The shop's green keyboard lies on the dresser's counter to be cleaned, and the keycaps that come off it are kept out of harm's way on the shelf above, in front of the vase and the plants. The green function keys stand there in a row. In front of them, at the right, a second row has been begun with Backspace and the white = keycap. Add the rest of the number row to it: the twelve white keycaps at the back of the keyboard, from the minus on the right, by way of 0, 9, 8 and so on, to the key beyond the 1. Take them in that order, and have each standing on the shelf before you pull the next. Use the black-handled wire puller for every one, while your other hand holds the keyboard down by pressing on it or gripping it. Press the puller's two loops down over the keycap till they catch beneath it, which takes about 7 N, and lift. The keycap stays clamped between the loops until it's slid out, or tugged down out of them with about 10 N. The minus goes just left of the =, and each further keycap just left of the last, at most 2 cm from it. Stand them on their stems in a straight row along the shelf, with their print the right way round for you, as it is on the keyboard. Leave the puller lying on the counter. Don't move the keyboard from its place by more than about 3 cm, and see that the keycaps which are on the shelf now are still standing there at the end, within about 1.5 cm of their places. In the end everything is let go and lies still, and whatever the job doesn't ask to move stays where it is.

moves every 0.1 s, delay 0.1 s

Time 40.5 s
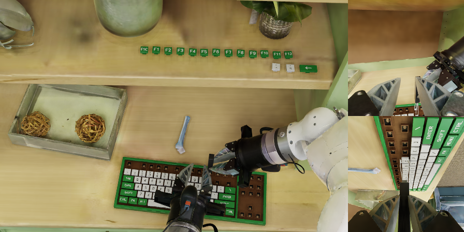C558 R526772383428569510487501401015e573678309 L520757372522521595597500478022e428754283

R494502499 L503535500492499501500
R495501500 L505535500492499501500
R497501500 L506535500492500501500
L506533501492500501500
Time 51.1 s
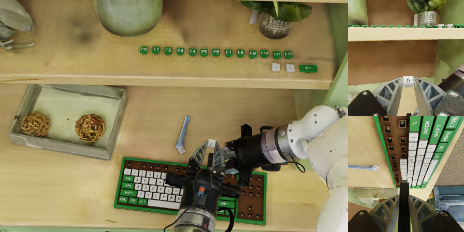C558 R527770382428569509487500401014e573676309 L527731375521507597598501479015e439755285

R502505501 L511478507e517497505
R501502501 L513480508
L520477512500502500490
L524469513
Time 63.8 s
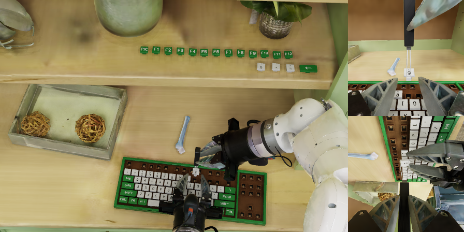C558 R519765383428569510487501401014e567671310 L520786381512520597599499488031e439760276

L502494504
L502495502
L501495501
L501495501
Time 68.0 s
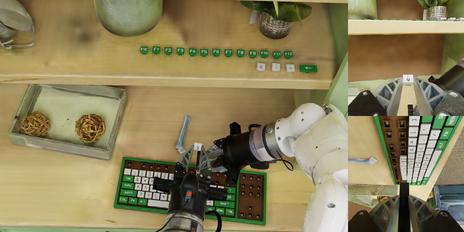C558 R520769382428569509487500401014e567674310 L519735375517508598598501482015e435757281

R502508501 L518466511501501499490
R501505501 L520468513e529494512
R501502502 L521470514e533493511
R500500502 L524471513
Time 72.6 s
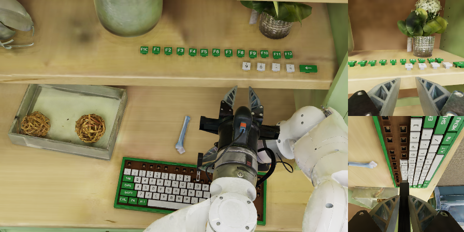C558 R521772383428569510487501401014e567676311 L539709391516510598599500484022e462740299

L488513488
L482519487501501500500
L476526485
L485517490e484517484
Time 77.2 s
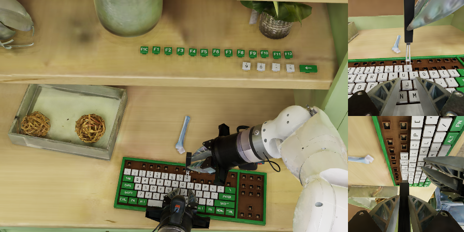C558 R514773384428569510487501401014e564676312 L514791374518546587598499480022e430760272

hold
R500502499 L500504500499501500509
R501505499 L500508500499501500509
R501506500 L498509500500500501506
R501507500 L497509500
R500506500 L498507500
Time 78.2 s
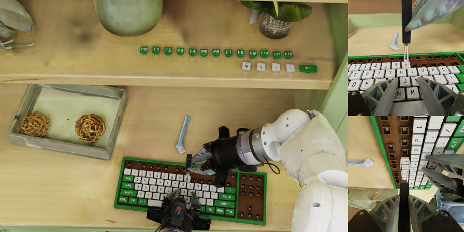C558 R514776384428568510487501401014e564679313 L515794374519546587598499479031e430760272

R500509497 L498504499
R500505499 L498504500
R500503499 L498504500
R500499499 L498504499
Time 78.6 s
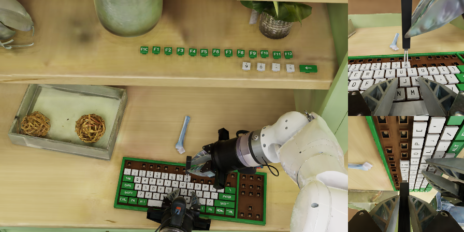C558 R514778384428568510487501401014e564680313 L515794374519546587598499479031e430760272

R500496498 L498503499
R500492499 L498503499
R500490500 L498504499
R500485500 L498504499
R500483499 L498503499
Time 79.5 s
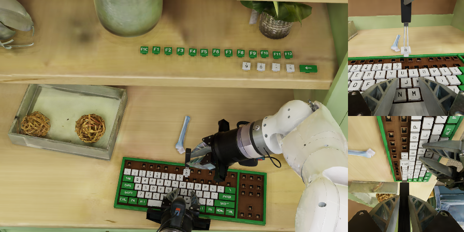C558 R513767384428569510487501401014e564673311 L514793374518542589598499481031e430760272

R502496499 L502488505508498499500
R502499499 L502488506507498499500
R502501499 L501488508507498499500
R502501499 L501488510508498498500
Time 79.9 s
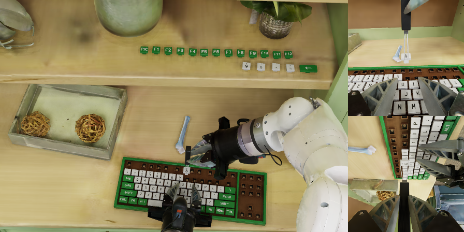C558 R513765384428569510487501401014e564671310 L515789377516532593599500483031e432761272

R502501499 L502490510507498499500
R502501499 L503492509505498499500
L502491508505499499500
L500493506504499500500
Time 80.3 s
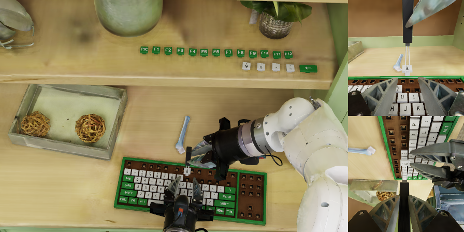C558 R514766384428569510487501401014e564671310 L515786380514524596599499486031e434761273

L501495505503499500500
L502493506503499499500
L501492507504499499500
L501492507504499499500
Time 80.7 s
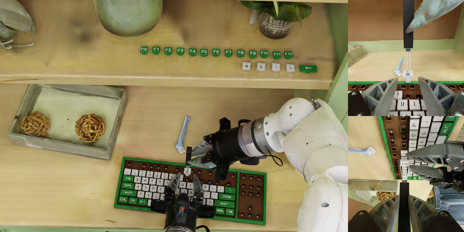C558 R514766384428569510487500401014e564671310 L515785382513520597599500487031e435761273

L501495504
L501496502
L501496501
L501496501
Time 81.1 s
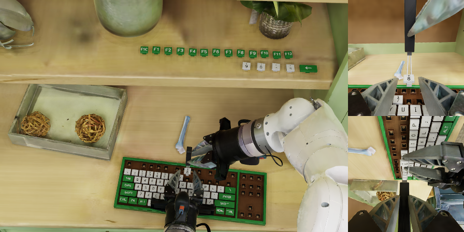C558 R514766384428569510487501401014e564671310 L515785383512518598599499488031e436761274

L501496501
L501497501
L501498500
hold
hold
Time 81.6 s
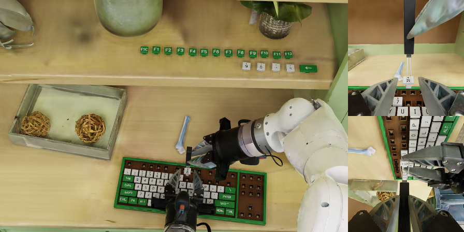C558 R514766384428569510487501401014e564671310 L515784383512517598599499488031e436761274

hold
L500499500500500500468
L500499500500500500468
L500500500500500500482
L500500500500500500486
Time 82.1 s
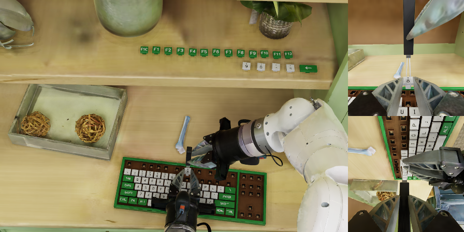C558 R514766384428569510487501401014e564671310 L516784383512517598599499488014e436761274

L500500500500500500486
L500500500500500500486
R500496500
R500491500
R500486501
R499483501 L499502500
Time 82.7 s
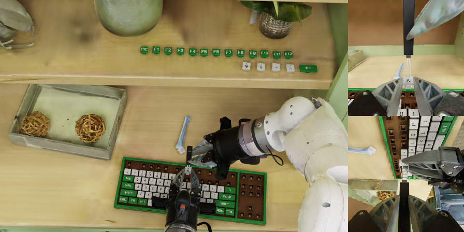C558 R514764383428569510487500401014e565670310 L516782383513516598599499487015e436761274

R499486501 L497503489
R499494501 L495500479
L496489472
L495481471501500500490
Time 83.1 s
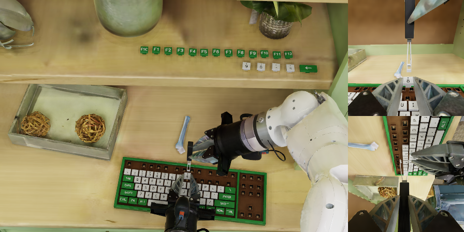C558 R514760384428569510487501401014e565668309 L515782378512517598599499488015e434761272

L497485480
R498503499 L496481491502501500490
R498506500 L494470498
R499507500 L494463500503500499490
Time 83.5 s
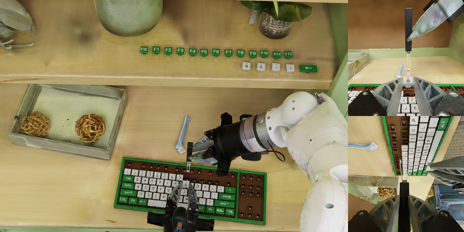C558 R514761384428569510487500401014e565668309 L514774371513516598599500487015e430761269

R499508500 L494461501504500499490
R498508501 L494463501503501500490
R498508500 L494462502503501499490
R498508500 L496461503503500499490
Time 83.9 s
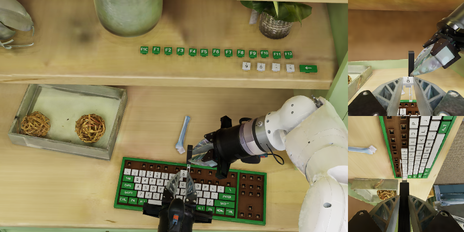C558 R514764384428569510487500401014e565670310 L512760371514512598599500486015e427760271

R498508500 L499462504503500500490
R497508500 L501461504503500499490
R497508500 L504461506503500499490e512500507
R498508500 L508461507e517500509
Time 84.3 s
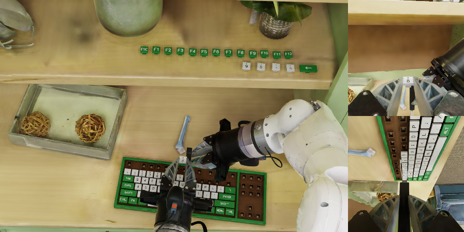C558 R514767384428569510487500401014e564672311 L512745373514509599599501486014e429759275

R498508500 L510462507502500498490
R498508501 L512463509
R497508500 L515465511
R497508500 L516466512
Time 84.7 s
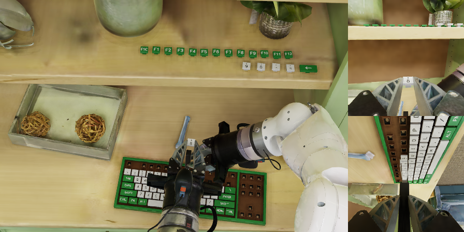C558 R514770384428569510487500401014e564674311 L516732376515507599599500485014e437758280

R498505500 L518468513
R499502500 L520470513
L521471513
L521472515500499500490e536488513
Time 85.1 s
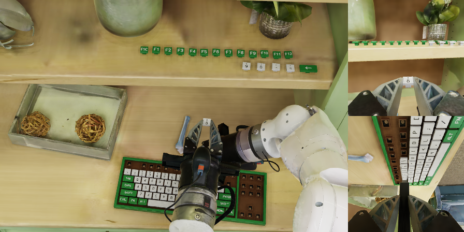C558 R514772384428569510487500401014e564675312 L524720381515507599599500485014e448754287

L520473517e537486512
L521474517499499499490
L516480524498497499490
L513486530496496500490
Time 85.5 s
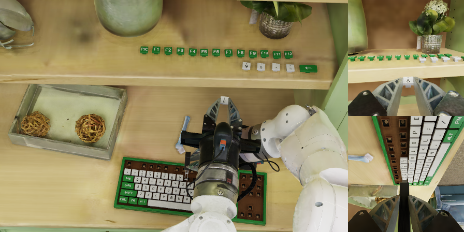C558 R513772384428569510487500401014e564675312 L532710388513508599599500487014e461748292

L509490530496496500490
L506492518498498499490e509481514
L503497515498499500490e503484513
L500499518498498501490
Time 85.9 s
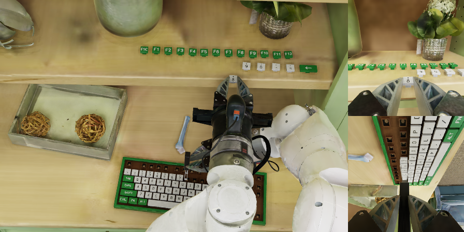C558 R513772384428569510487500401014e564675312 L535707398509513599600499491014e469740297

L500500517497497500490
L502499513
L501499510499499500490e500488508
L500500509499499500490e498489509
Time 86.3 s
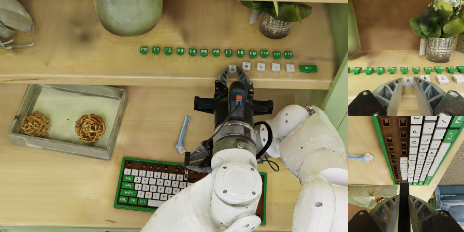C558 R513772384428569510487500401014e564675312 L536708404506516598600499494014e471736300

L498498507
L498502504
L499505502
L499507502
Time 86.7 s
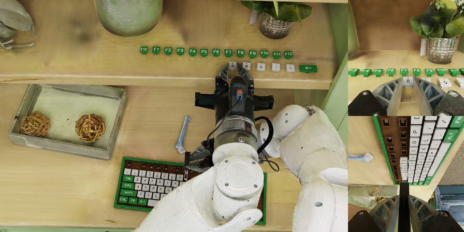C558 R513772384428569510487500401014e564675312 L536708406505517598600499495014e470733302

L499508502
L499505502e496497503
L499503501e497496504
L499503501
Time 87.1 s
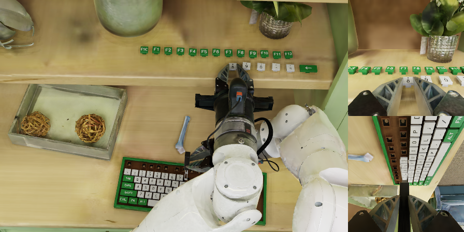C558 R513772384428569510487500401014e564675312 L536709406506516598600499495014e469733302

L499503501
L498503501
L498503501
L499503501
L499502501
L499502501499499500514
L499502501499499500508
L499502500499500500505
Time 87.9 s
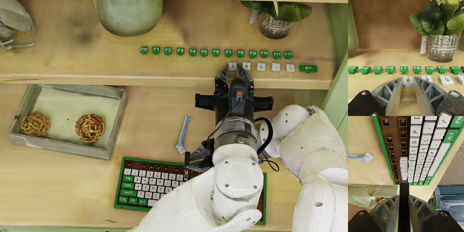C558 R513772384428569510487500401014e564675312 L536710406505517598600499495020e469733303

L501497499
L501497499
L500498500
L500495495
L500492491
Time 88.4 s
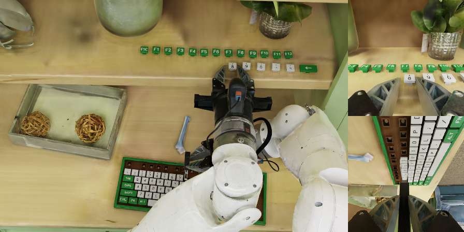C558 R513772384428569510487500401014e564675312 L535710406505518598600500495022e469733302

L501494481503502500500
L500497473505504500500
L494505468505504500500
L490508467505504500500
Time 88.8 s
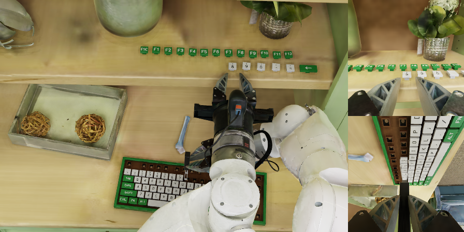C558 R513772384428569510487500401014e564675312 L535707398508513599600499492022e465738300

L489510467505504500500
L483517475503503500500
L479524482e475524480
L477527485e475523477
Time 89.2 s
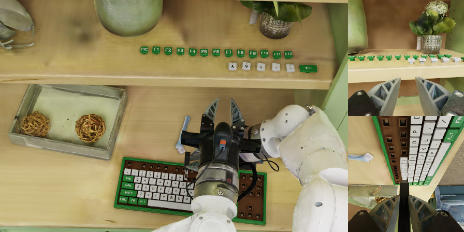C558 R513772384428569510487500401014e564675312 L530712386513507599599500487022e455747295

L486519490
L485518493
L481522490
L477529489499501501500
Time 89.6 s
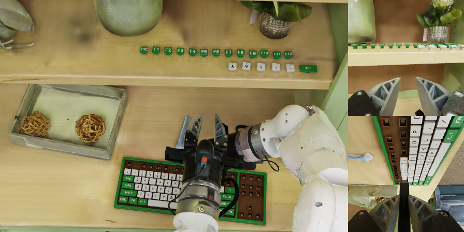C558 R513772384428569510487500401014e564675312 L522720382513507599599499487022e447753289

L486519493e482510483
L485519493e483509482
L482525491499501500500
L479532490498501501500
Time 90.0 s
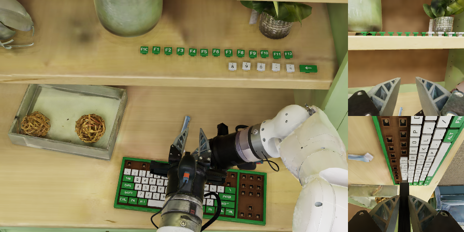C558 R513772384428569510487500401014e564675312 L516729379514508599599499486022e438757282

L487520493
L490522494497501501500
L490528494496501501500
L486536493495501501500
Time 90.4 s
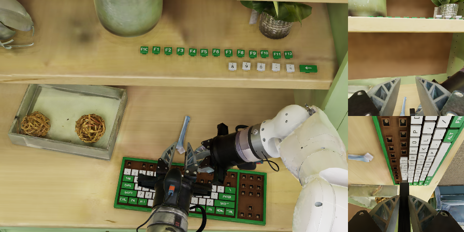C558 R513772384428569510487500401014e564675312 L510739376515511598599500485022e429758276

L492523495
R497500501 L495525497496500501500
R495501501 L497531497495501501500
R494502500 L496540496493501502500
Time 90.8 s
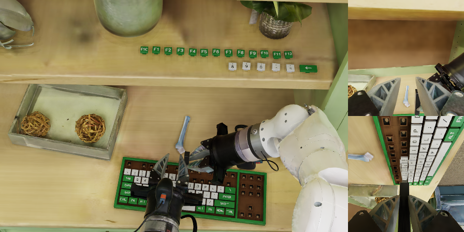C558 R513772384428569510487501401014e563676312 L507749375516516597599499484022e425758272

R496501500 L496526497495501502500
R496501500 L500525499495501501500
R495502500 L502532500493501501500
R494502500 L503539500492501502500
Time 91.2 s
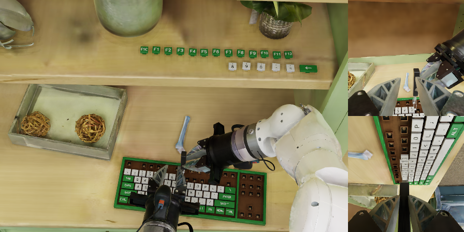C558 R511772384428569510487501401014e563676312 L506762374517525595598500482022e423759270

R496501500 L502524500495501501500
L503525500494501501500
L505531500493501501500
L504533500493501501500
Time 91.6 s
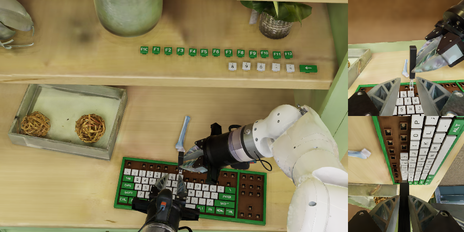C558 R510773384428569510487501401014e562676312 L507774374518533593598500481022e424759269

L504525500494501501500
L503519500495500501500
L503516500496500500500
L503514500497501500500
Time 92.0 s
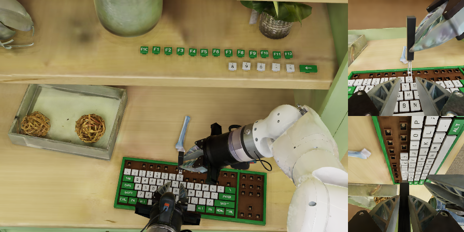C558 R510773384428569510487501401014e562676312 L508783374518541589598500480022e425760269

L502512501497501500500
L501510501
L501507501498500500500e505503497
L502506500e505503498
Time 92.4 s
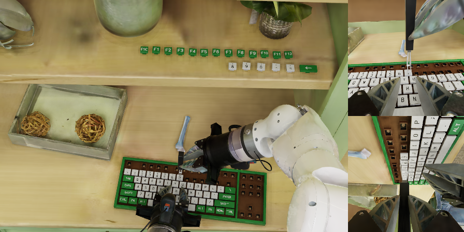C558 R510773384428569510487501401014e562676312 L509788374519544588598499480022e426760269

L502507500
L502508500498500501500
L502507499
L501502500
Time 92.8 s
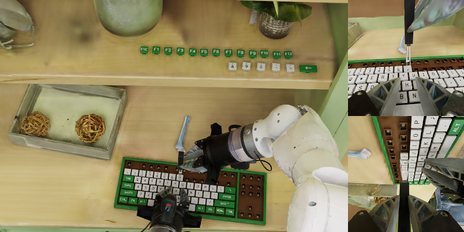C558 R510773384428569510487501401014e562676312 L509791374518546587598499480022e427761269

hold
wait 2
R500503500 L500504501500500500509
R500505500499501501490 L500509501500500500509
R500505500 L500509500500500500506
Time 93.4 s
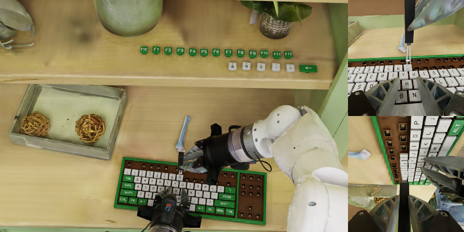C558 R509773384428569510487500401014e562676313 L509792374518547587598499480028e428761269

R501504500 L500508499
R501505501 L501506499
R501507501 L501506499
R501508500 L501504499
